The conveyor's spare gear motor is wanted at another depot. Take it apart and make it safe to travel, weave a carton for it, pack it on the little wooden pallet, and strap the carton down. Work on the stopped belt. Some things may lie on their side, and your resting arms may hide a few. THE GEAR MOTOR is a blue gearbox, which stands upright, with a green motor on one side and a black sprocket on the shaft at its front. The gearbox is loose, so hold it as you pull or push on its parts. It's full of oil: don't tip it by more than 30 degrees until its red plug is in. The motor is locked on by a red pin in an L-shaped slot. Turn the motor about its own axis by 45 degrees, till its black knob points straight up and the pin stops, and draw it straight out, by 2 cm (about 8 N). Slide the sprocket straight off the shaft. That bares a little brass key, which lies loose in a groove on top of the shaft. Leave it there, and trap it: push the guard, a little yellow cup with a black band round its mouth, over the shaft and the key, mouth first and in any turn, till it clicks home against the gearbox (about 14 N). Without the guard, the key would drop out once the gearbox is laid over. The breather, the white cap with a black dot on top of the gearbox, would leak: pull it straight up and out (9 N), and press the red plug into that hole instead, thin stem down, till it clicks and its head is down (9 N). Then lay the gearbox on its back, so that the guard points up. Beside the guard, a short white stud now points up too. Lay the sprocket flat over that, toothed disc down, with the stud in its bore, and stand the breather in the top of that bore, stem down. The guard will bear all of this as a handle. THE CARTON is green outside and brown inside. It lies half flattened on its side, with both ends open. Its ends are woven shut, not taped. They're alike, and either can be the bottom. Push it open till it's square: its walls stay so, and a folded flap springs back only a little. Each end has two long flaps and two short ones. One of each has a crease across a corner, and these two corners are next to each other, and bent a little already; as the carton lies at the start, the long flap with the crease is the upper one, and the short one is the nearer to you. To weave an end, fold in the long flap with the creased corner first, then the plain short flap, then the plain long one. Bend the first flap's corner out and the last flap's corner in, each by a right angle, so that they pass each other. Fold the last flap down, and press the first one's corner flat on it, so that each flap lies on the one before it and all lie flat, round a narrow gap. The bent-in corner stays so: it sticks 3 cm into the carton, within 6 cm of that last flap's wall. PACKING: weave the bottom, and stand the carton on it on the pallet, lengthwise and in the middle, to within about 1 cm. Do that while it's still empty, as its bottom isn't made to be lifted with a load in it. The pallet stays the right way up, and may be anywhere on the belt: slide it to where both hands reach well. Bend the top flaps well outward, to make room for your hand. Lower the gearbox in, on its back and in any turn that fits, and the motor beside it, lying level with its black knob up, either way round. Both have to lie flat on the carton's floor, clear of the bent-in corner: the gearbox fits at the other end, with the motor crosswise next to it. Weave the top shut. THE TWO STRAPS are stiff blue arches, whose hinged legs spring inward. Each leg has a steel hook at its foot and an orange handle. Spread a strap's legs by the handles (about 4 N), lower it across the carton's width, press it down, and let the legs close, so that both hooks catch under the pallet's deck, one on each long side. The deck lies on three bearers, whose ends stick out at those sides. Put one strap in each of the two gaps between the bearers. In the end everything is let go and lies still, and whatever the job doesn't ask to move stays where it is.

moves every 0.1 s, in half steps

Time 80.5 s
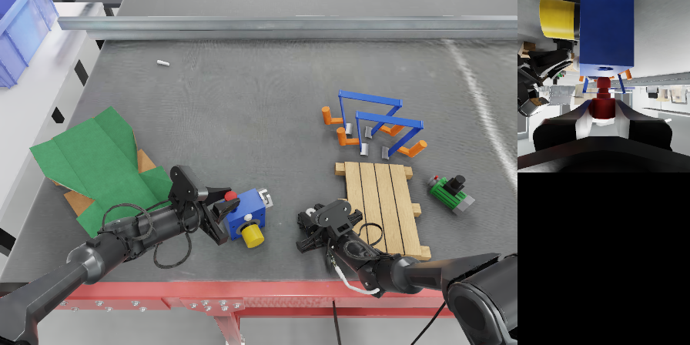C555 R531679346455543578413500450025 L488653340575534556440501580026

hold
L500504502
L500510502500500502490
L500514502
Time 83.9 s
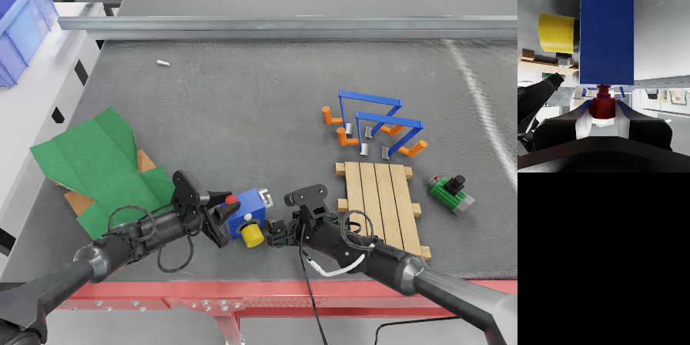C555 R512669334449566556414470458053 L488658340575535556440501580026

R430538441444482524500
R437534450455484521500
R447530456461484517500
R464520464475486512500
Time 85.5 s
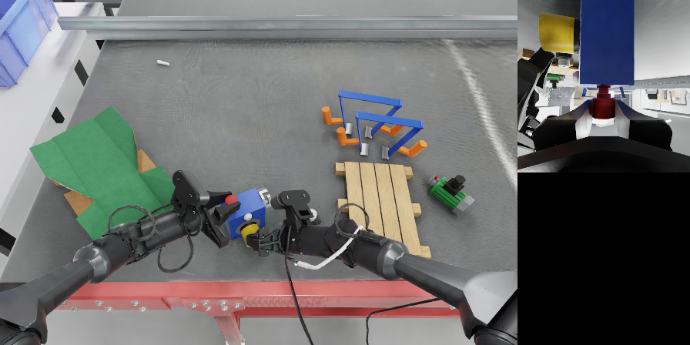C555 R503674327438571535422450463053 L488658340575535556440501580026

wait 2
R492508503
R484518507500502500500
R471526512
R465528516502504500500
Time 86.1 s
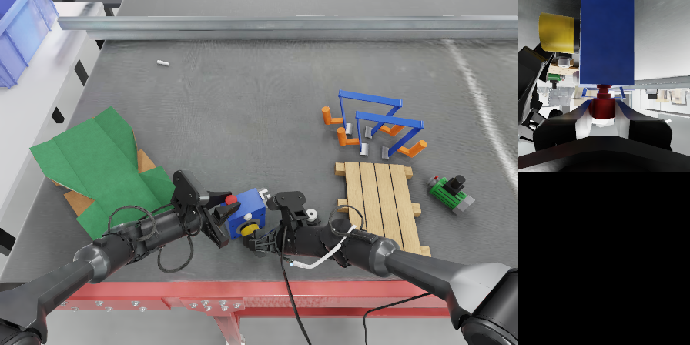C555 R500678328439571534421450464053 L488658340575535556440501580026

R469522514
R475514510
R482506505
R486502501502500502500
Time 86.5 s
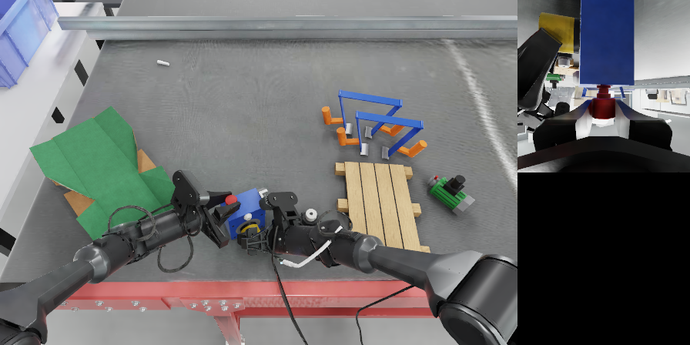C555 R498681330440572536420451465053 L488658340575535556440501580026

R490498497
R492496497
R494496496502498500460
R494498494500498500460
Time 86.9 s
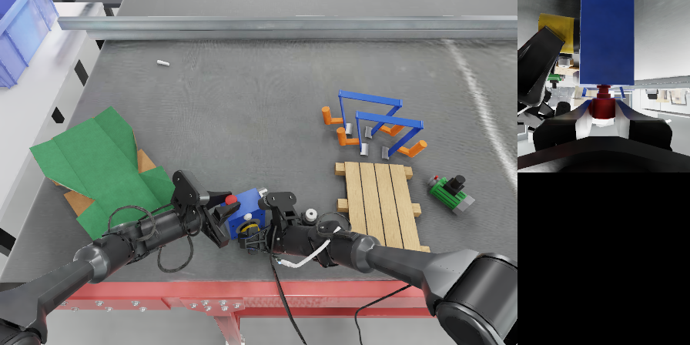C555 R497682330440571537420451466042 L488658340575535556440501580026

R498504498500498500460
R500508500500498502460
R500506498500498500460
R500506496
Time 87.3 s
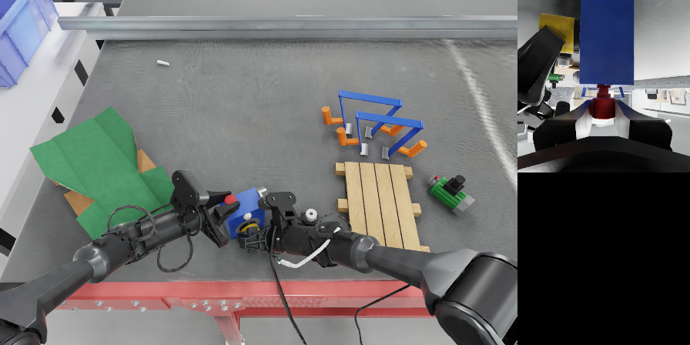C555 R497682331440571537420451465042 L487658340575535556439501579026

R500506496
R500506496
R500506496
R500506496
R500506496
R500506496
R500506496
R500506496 L500508500502500502490
R500504496 L500516500504500502490
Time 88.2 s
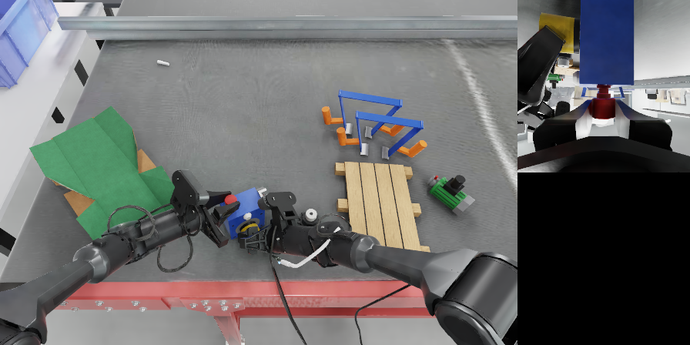C555 R497682331440571537420451465042 L487658340575535556439501580026

R500504496 L494542498497500508490
R500506496 L486570493491498513490
R500504496 L481590491483496517490
R500504496 L473608488478494523490
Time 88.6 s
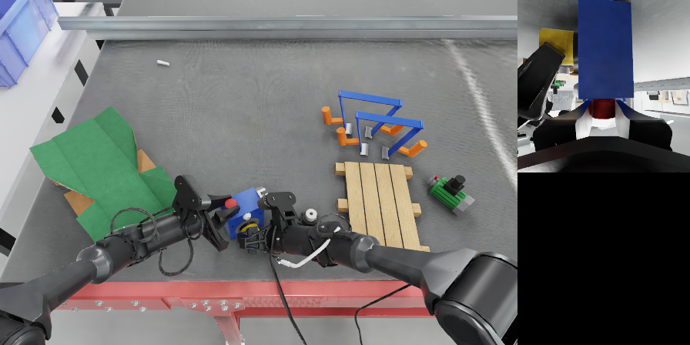C555 R496682331440571537421450465042 L487661340574536556440499580026

R500504498 L469604490478492523490
R500504498 L463622488474490528490
R500504498 L465618486474492526490
R500504498 L467616486474492526490
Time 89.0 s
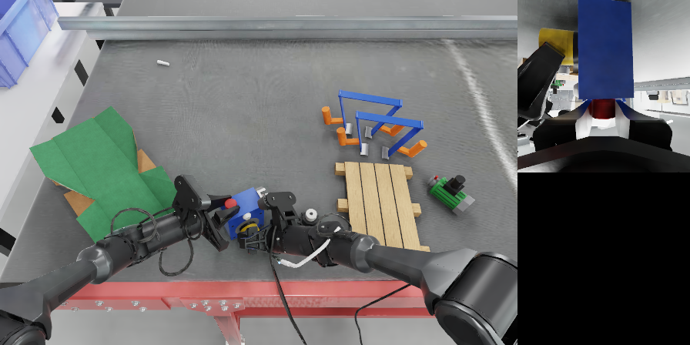C555 R496682331439571537421450465042 L487661340574536556440499580026

R500504498 L467614486474492526490
R500504498 L467614486474492526490
R500504498 L477580490483494517490
R500504498 L486546495489496509490
R500504498 L494524498496498504490
R500504498 L502500500500500496490
R502504498 L502490502
R500504498 L502480502500500496490
R500504498 L502482502
R502504498 L502484502
R502504498 L502484502
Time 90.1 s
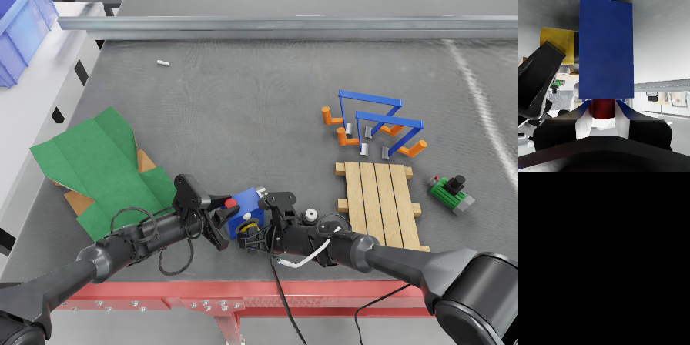C555 R496682331439571537421450465042 L487661340574537556440500580026

R500504498 L502484502
R500504498 L502484502
R500504498 L502486502
R502504498 L502486502
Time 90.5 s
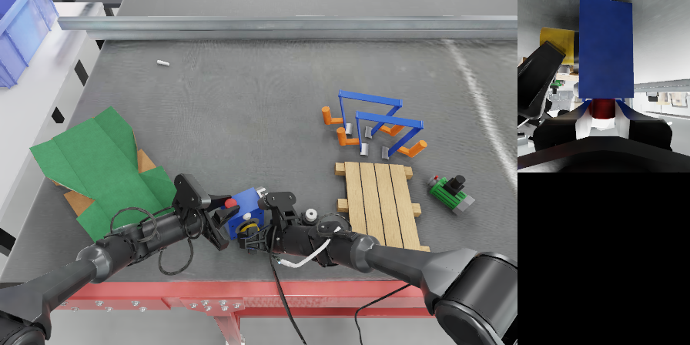C555 R496682331439571537421450465042 L487661340574537556440500580026

R502504498 L502486502
R500504498 L502488502
R500504498 L502488502
R500504498 L502490500
R500504498 L502490500
R502504498 L502490500
R502504498 L502490500
R500504498 L502490500
R502504498 L502492500
R502504498 L502492500
L502492500
R500504498 L502492500
L498518496500500500517
L494544494498500502517
L496542494498500502514
L492550493494498506500
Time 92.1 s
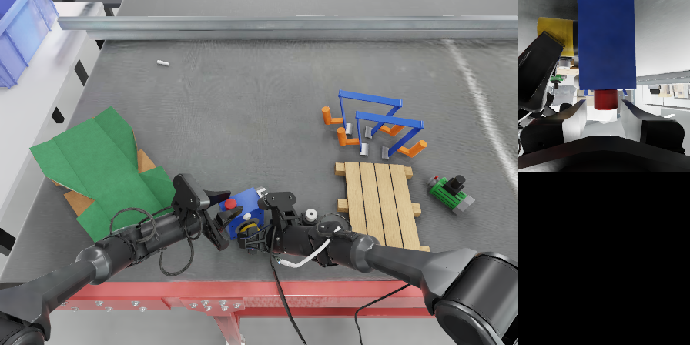C555 R496682330439571537421450465042 L488659340576532557441497581040

L491546491490498505500
L487538491490498505500
L473514482490496505500
L460490471490494505500
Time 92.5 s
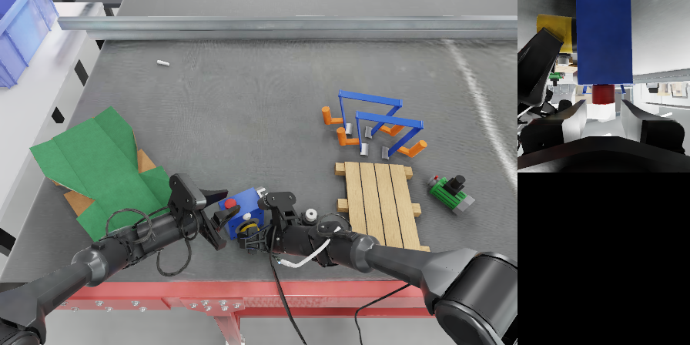C555 R496682330439571537421450465042 L486656339576530558440498580040

L437502448488476505500
L418532431484456507500
L401556421481440509500
L395560419481432509500
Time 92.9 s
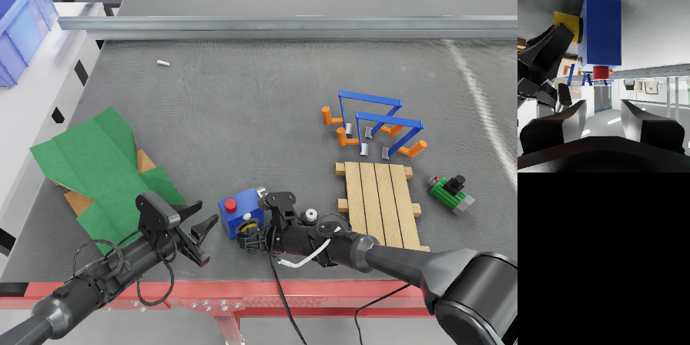C555 R496682330439571537421450465042 L474650328561529574423500564040

L424560443481452511500
L458562467481476511500
L485560485481492511500
L501558490485502511500
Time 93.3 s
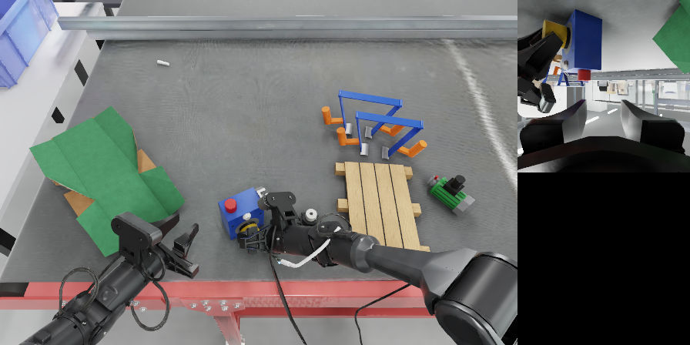C555 R496682330439571537421450465042 L466650324548530583413502549040

L505558490485504513500
L505558490485504513500
L505558490485506513500
L502552494487504511500
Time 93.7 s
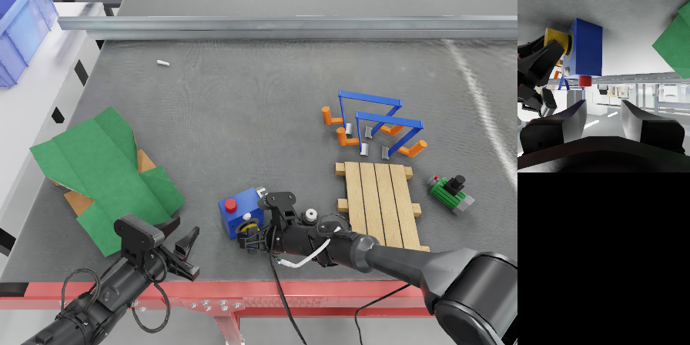C555 R496682330439571537421450465042 L466654323547533581413501550040

L502538496491504507500
L502520498496502506500
L502508500
L500502500
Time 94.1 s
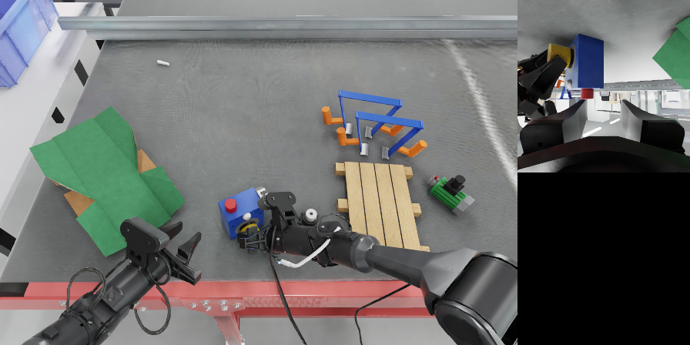C555 R496682330439571537421450465042 L466657322547537580414500551040

hold
hold
hold
R498472504500498502490
R499446514502500500490
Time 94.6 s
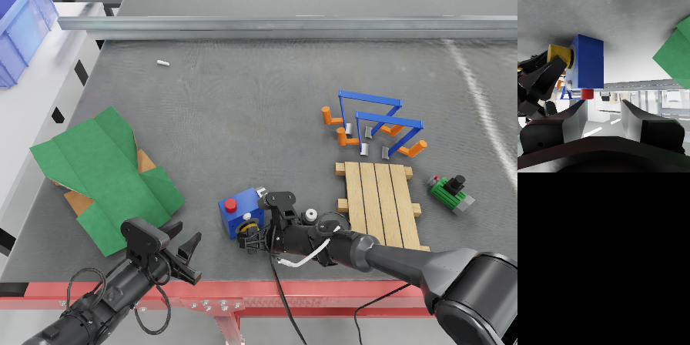C555 R496682330440571536420450465042 L466658322547537580414500551040

R494404524502502502490
R494396526506504504490
R506366532503514508490
R515342543501524510490
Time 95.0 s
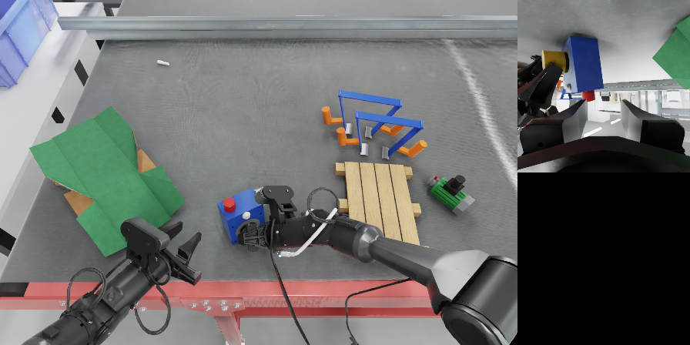C555 R498678328444579525418451470042 L466658322547537580414500551040

R536324556503544518490
R554314568508562527490
R566324566504572532490
R572336563500572532490
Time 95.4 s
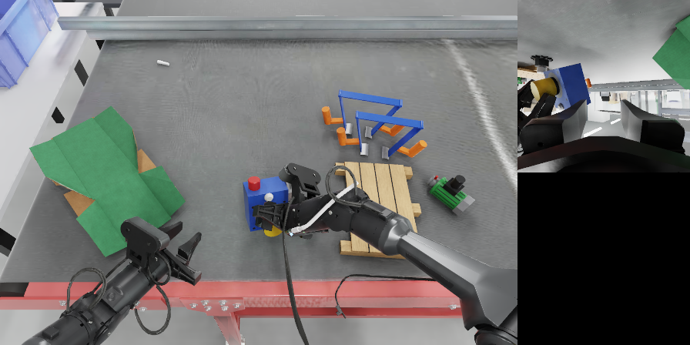C555 R508666330453584527413452498042 L466658322547537580414500551040

R574350557498572534490
R577360553500572534490
R577370549502572534490
R577376549504572534490
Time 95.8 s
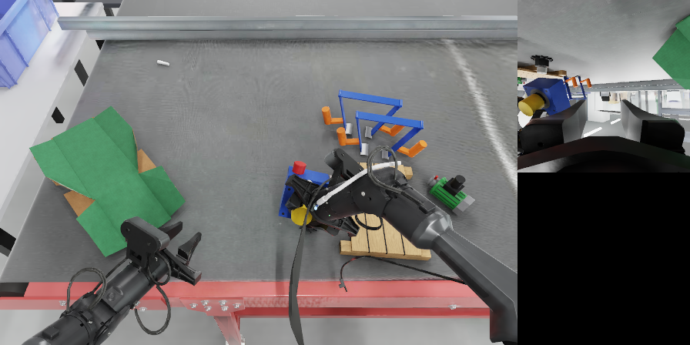C555 R523657332461588529423452542042 L466658322547537580414500551040

R579382547508574535490
R581386547510574533490
R581394545512574533490
R581400543514574533490
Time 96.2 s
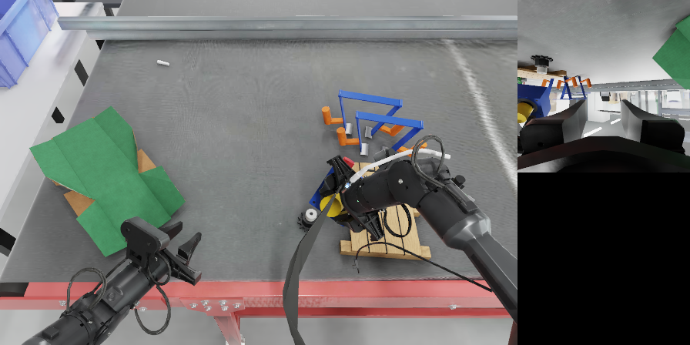C555 R537651333467589532452455576042 L466658322547537580414500551040

R581406541516574533490
R583410542518574531490
R584416540518574531490
R582422537520574531490
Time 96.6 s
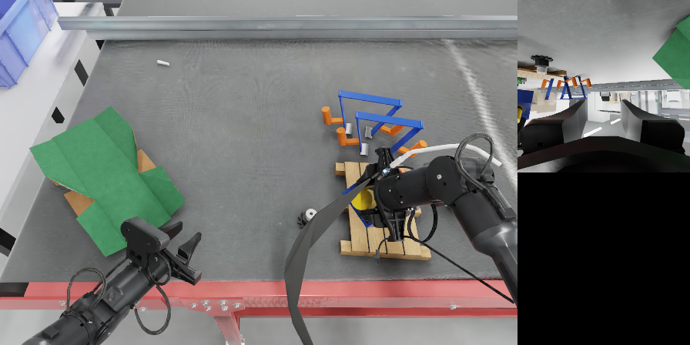C555 R554647334474589538498461592042 L466658322547537580414500551040

R582426535522574532490
R584432534522574532490
R584438532524574532490
R586442530524574530490
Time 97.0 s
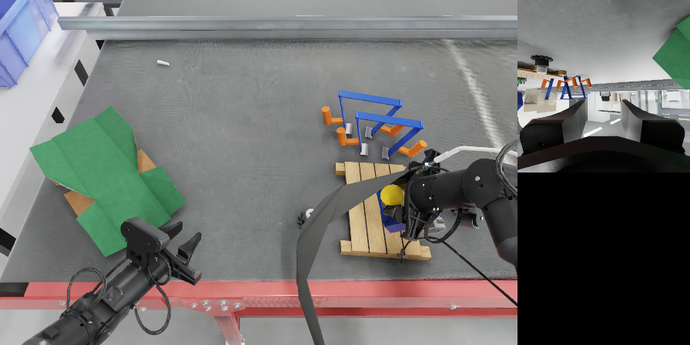C555 R568645334479588543541467585042 L466658322547537580414500551040

R588446530526574530490
R590448530530574528490
R594450532534574528490
R596450532536574526490
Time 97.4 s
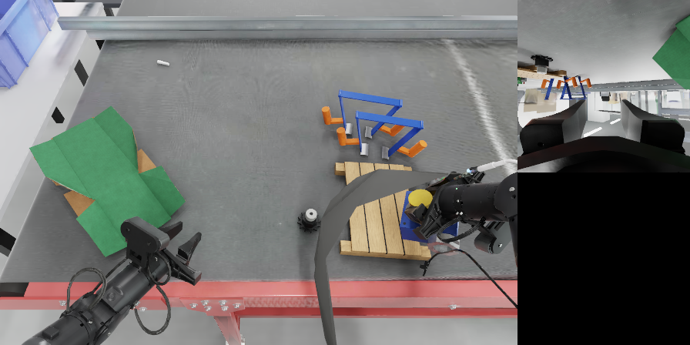C555 R581647333485586549576479561042 L466658322547537580414500551040

R602452533540574525490
R606456529543576523490
R606460527549574523490
R607462525551572523490
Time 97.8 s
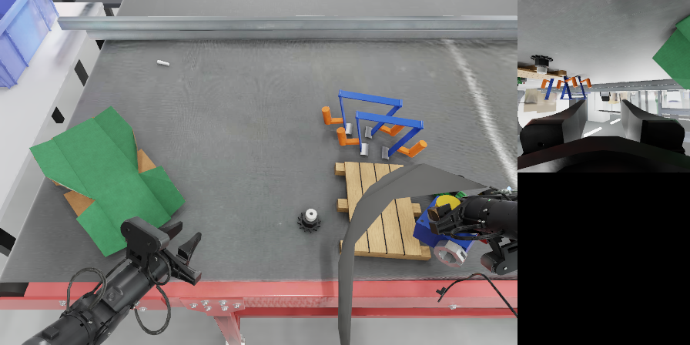C555 R595650332492580559596491525042 L466658322547537580414500551040

R605464521555568522490
R605466517555566518490
R610480511551560511490
R614492505548556505490
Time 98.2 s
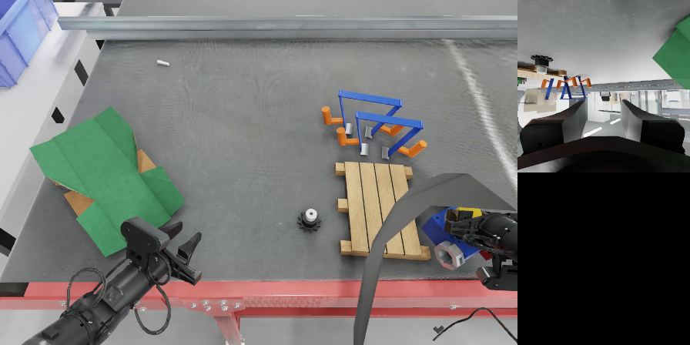C555 R605655331500570572600504497042 L466658322547537580414500551040

R612512501536546498490
R610530497524540494490
R582532501516528493490
R554528506512520493490
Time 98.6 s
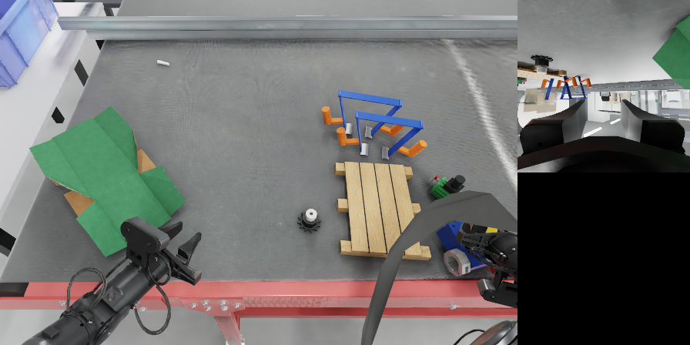C555 R619666328514563576597506477042 L466658322547537580414500551040

R529512510512512495490
R519502513512508495490
R517494511510508497490
R518492507508508501490
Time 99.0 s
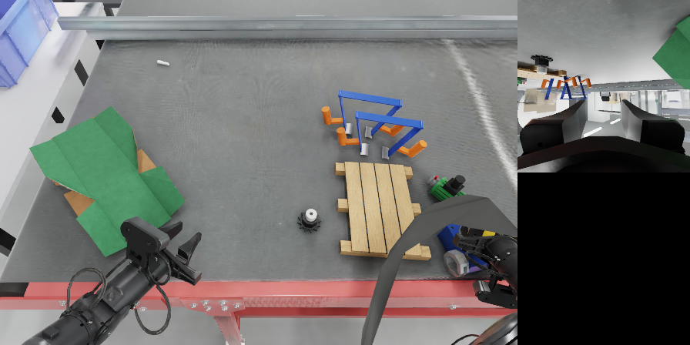C555 R620669329516560578597505477042 L466658322547537580414500551040

R516492505506508500490
R516490505504508500490
R516490505504508500490
R516492505504508502490
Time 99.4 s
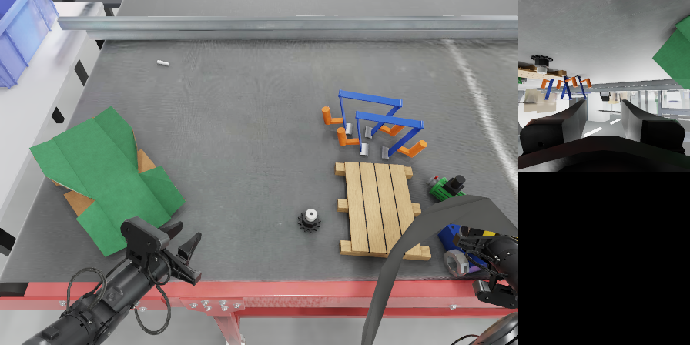C555 R620669329516560579597505476042 L466658322547537580414500551040

R514492505504506500490
R512492503
R508492503
R506494502
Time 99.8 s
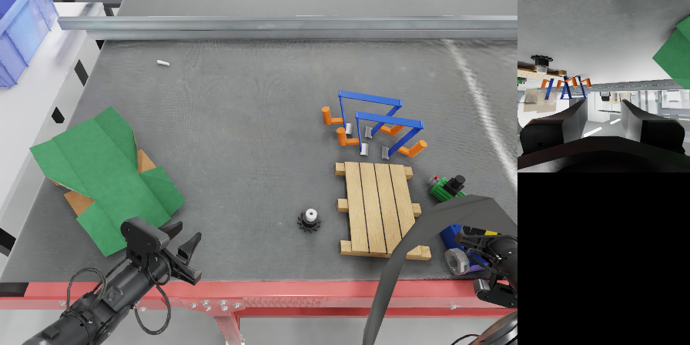C555 R621668330518559579596506474042 L466658322547537580414500551040

R504494500
R502494500
R500494500
R500496502
R500496502
R500496502
R500496500
hold
hold
R498496502
R498498502
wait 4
R496510498498500502519 L467494512501488490505
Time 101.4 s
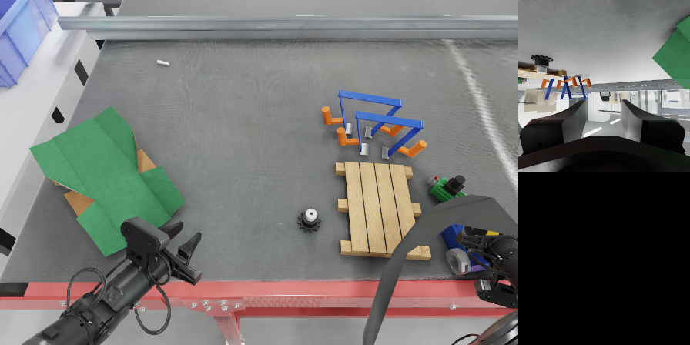C555 R622668330519559579596505473042 L466658322547537580414500551041

R492524495496500504519 L434490526499474482505
R492524495496500504516 L402482534500462470500
R492524493496500506500 L387476535502456464500
R491504485493500508500 L370470532503452456500
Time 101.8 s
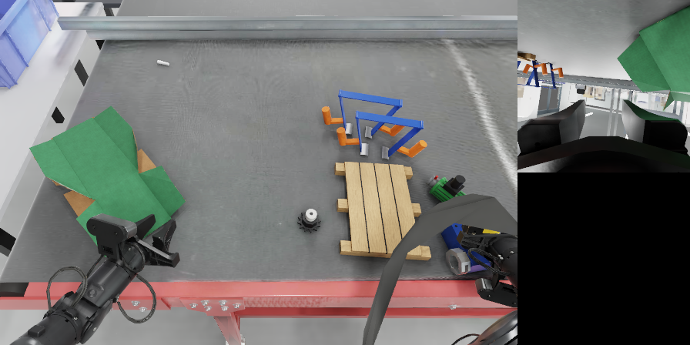C555 R623668330519558579596504473059 L450656328533532589406516529043

R493482480493502508500 L360470529503448452500
R479470483490490497500 L354470527504448446500
R465470490489476485500 L354474525504450444500
R444490500484456471500 L354478529506452442500
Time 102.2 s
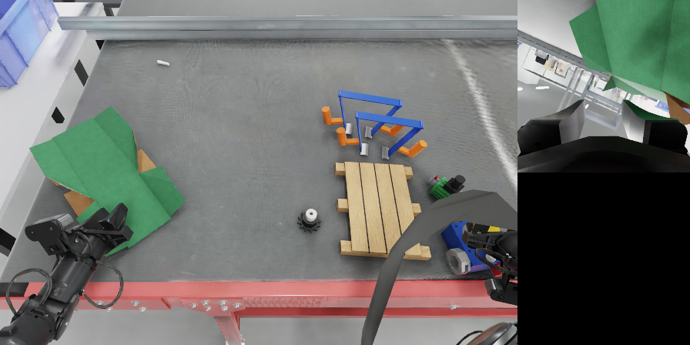C555 R621661328517559579598497480059 L424652333510525596411545498043

R431504510481444461500 L355482537506456442500
R425514515477434450500 L357484545508460444500
R425518517478428444500 L356486551510462445500
R427520515480426441500 L360494557512466447500
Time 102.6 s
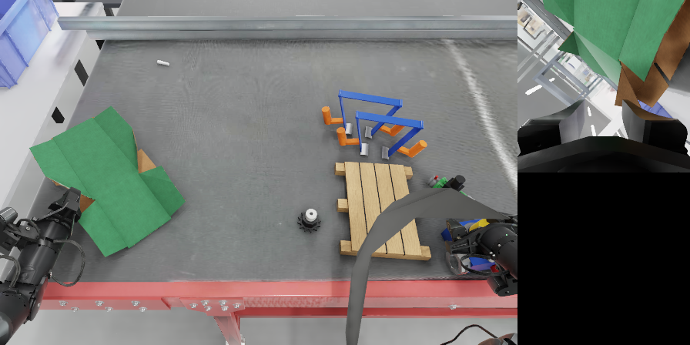C555 R609661332504563577594471519059 L400652340493523597434572478043

R429522515482424441500 L362500563511470449500
R433522514484424439500 L373504568513478453500
R435520514486424439500 L381506570513484455500
R437522512488424437500 L403508568512492463500
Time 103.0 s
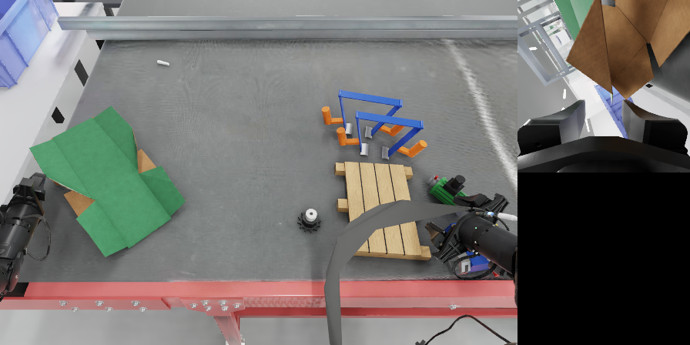C555 R597661335492568573562447557059 L379656351485522596461588473043

R439522512490424437500 L422506565512498469500
R441524514492424437500 L447500551511502481500
R445524514494424437500 L465494538509504489500
R445526516498422438500 L483482521508502499500
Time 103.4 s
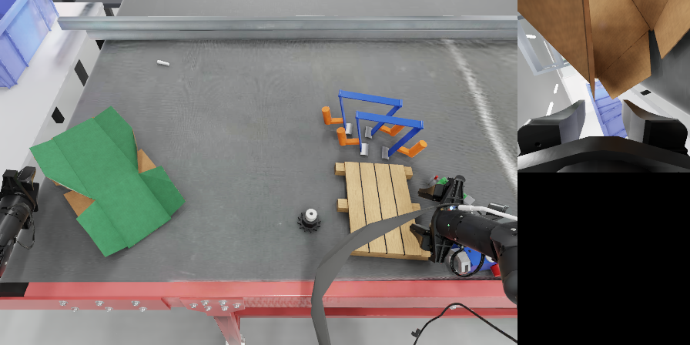C555 R585662337481573565511435576059 L369663359487523596476594475043

R447528519500422436500 L491470509508502503500
R447526519502422436500 L496464502508500507500
R447526521506422436500 L498462502508500507500
R446524525510422437500 L498462502508500507500
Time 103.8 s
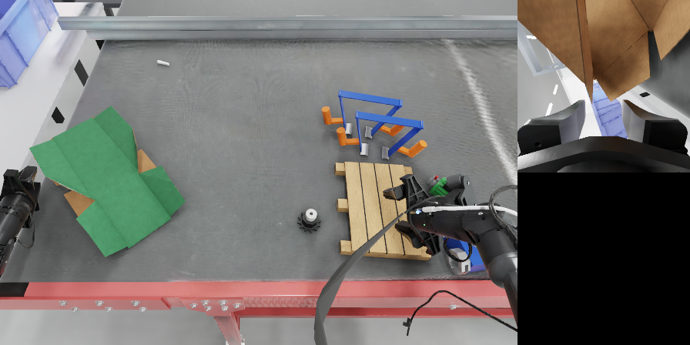C555 R572664338474579556456439566059 L369663360488523597476594475043

R444522528514422437500 L496462500508500507500
R442522528518422437500 L498464500508500505500
R440520530522420439500 L500470500506500504500
R434520528524418441500 L500478500
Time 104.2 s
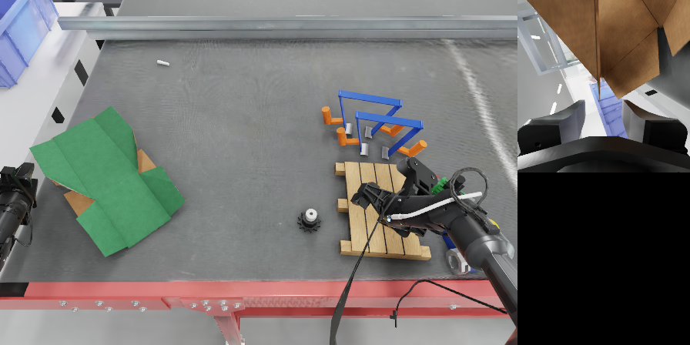C555 R560667340471583547416454530059 L369660361488520597474594477043

R430520525526418442500 L500490500
R424522523528418446500
R418522523529416448500
R412522522533416452500
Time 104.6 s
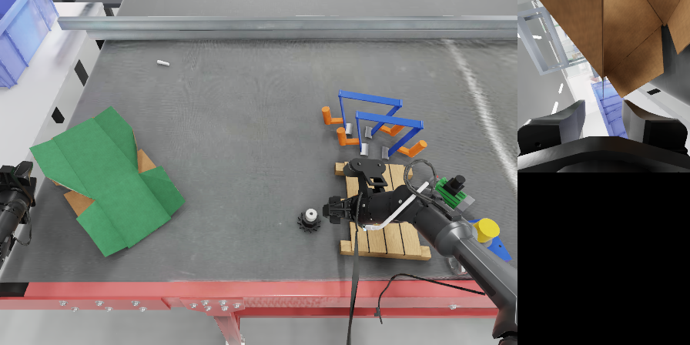C555 R545670340471587539405477480059 L369659361488519597474594478043

R406522522535418454500
R426518521530436466500
R447512521526454476500
R472502522521476487500
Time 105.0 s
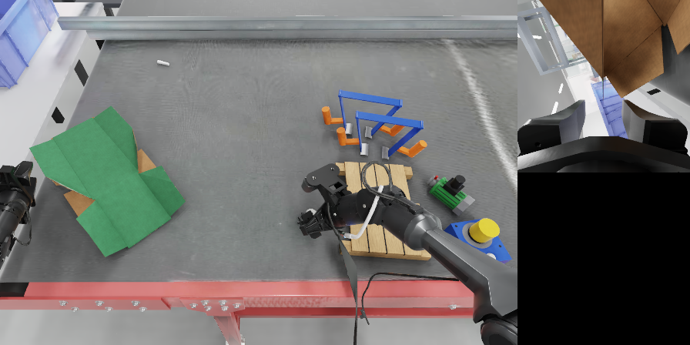C555 R534674339471589535415493448059 L369659361488519597474594478043

R488498525518488493500
R494494526518496497500
R496494524518498497500
R496494524516498497500
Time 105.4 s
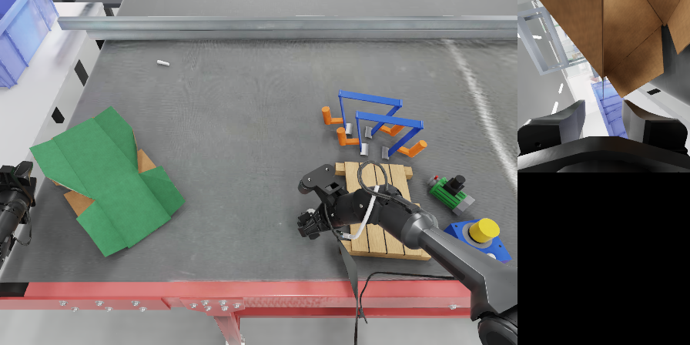C555 R533674339471589535418496443059 L369659361488519597474594478043

R498494524516500499500
R499496522514500499500
R499496518512502501500
R499500510508502501500
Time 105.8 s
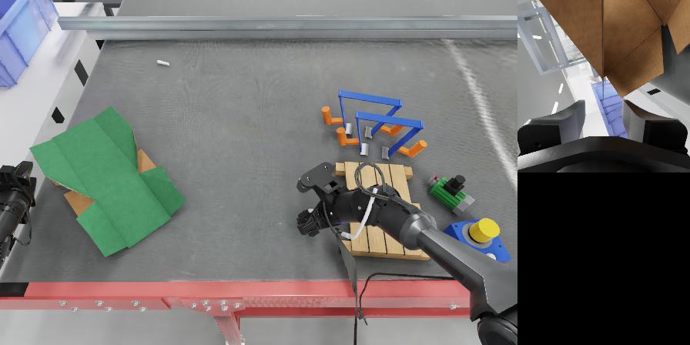C555 R533673342472587540418499443059 L369659361488519597474594478043

R500500504
hold
hold
hold
R498512502 L507506516
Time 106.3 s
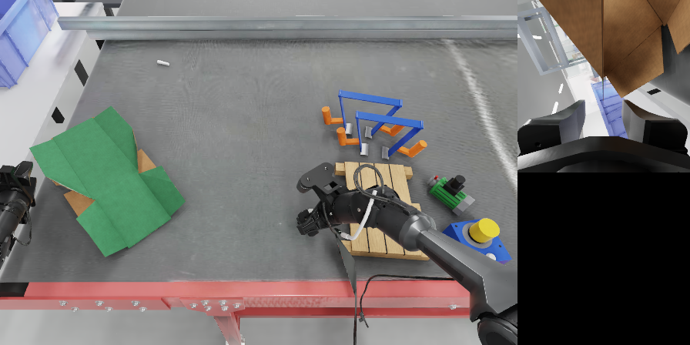C555 R533674342472587541418500443059 L369659361487519597474594478043

R498524504 L518512533
R495536508 L521516543
R495540508 L527526550
R493544508 L521526539
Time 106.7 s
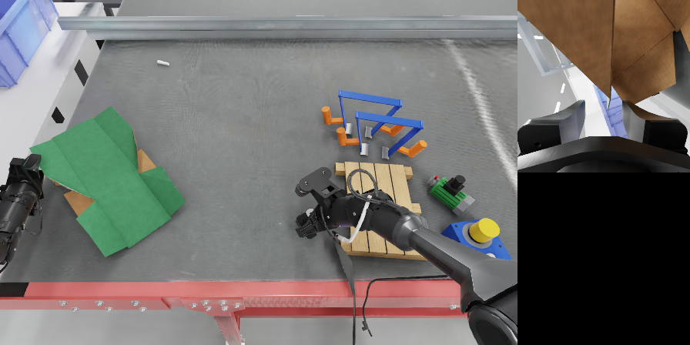C555 R533679343473587541417501444059 L372659366487518598473594479043

R491546509 L514524529
R491538507 L509518519498498498476
R494528506 L507514514498500498476
R496516504500498502495 L505512510498500498477
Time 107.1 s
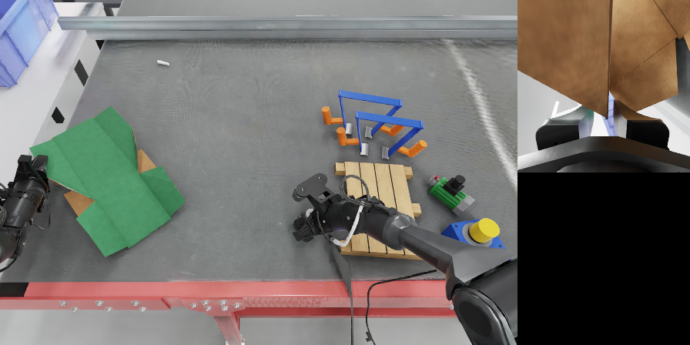C555 R532686344472587541418500443058 L373661369486519597473594478020

R496508504500498502495 L506510506498500500488
R498504502500498502488 L506510506500500500483
R498500500500500500490 L506510504498502500487
R500498500500500500495 L506510504
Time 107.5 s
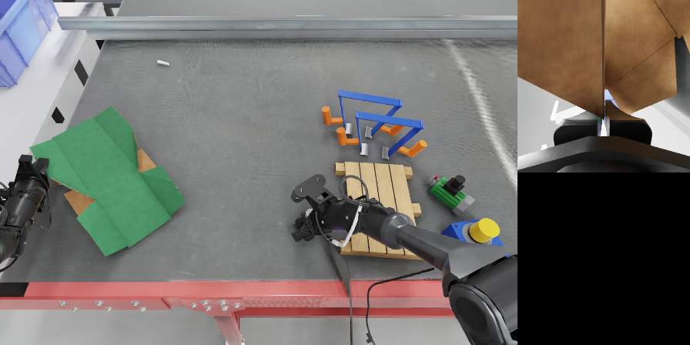C555 R531687344471587541418500443046 L373661369486519597473594478003

L506506504
L506506504
L506506502
R500500500500500500460 L504504500
